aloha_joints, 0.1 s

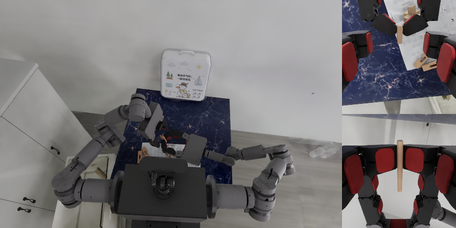R joints -42 50 152 95 -114 -38 151, 398 47 148, 35 93 -14, -94 33 -13, 2. L joints -159 -108 143 -88 -58 119 23, 393 53 195, 7 -18 -98, -91 38 -14, 106. Camera -156 -29 1333, 54 2 -84, 4 -100 1
[-2.783, -1.880, 2.501, -1.540, -1.012, 2.072, 0.409, 1.00, -0.733, 0.875, 2.649, 1.665, -1.993, -0.661, 2.643, 0.01]

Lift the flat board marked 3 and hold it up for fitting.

[-2.784, -1.879, 2.501, -1.541, -1.012, 2.072, 0.409, 1.00, -0.731, 0.875, 2.649, 1.666, -1.987, -0.664, 2.633, 0.00]
